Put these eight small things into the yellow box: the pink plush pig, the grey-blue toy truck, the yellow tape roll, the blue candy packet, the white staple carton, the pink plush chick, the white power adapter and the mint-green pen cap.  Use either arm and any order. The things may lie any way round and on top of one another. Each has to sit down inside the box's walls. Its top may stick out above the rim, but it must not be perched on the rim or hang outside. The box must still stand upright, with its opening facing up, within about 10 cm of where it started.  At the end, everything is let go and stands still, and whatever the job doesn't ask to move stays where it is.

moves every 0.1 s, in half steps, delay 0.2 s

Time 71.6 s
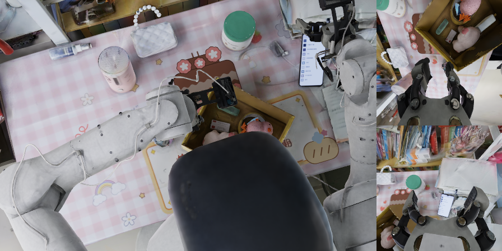C581 R579771361478556580597502526121e602773243 L499788302526594520536510407036e417728248

L421578463485458489500
L452582472486468491500
L481566486491480495500
L488552490494486498500
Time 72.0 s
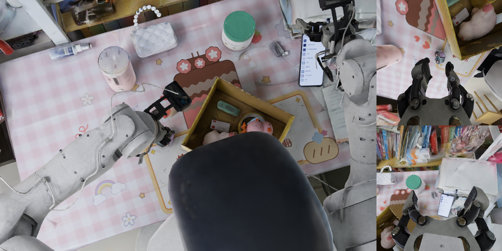C581 R579771361478556580597502526121e602773243 L481800295529594519566495425036e404732232

L499526496498494499500
L501510498
hold
hold
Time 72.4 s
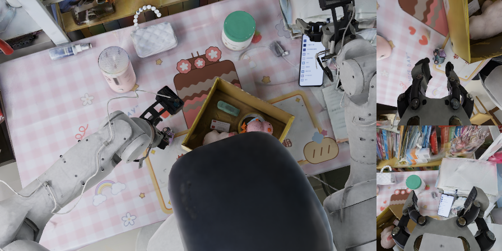C581 R579771361478556580597502526121e602773243 L479809293528594518571492430036e404735229

hold
L503514499500500500530
L503526497500500500530
L502552492498500499520
L504568493
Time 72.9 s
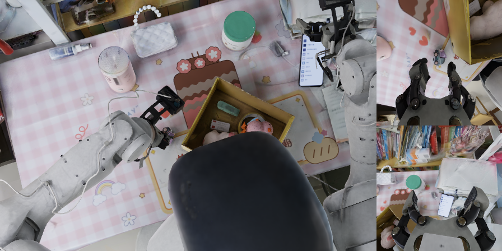C581 R579771361478556580597502526121e602773243 L479810294528594519571492430054e405736229

L503568490
L504558493
L504542495
L504528495
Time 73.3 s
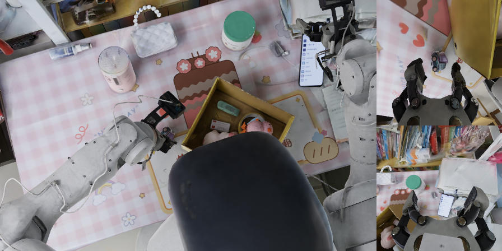C581 R579771361478556580597502526121e602773243 L479821293529594519572492431065e407739229

L501514496
L501506498
hold
hold
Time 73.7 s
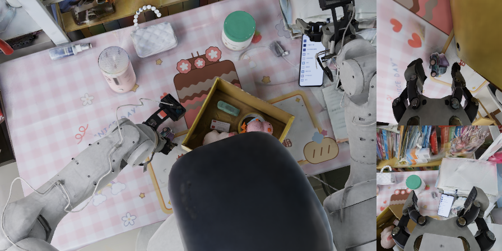C581 R579771361478556580597502526121e602773243 L480826293528594518572492431065e409741229

hold
L503500499500500500460
L501500498500500500460
L500500500500500500460
L500500500500500500460
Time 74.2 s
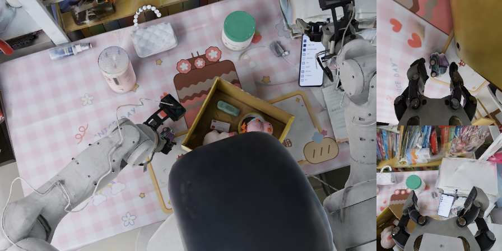C581 R579771361478556580597502526121e602773243 L480826292528594518572492431049e409741229

L500500500500500500460
L500500500500500500460
hold
hold
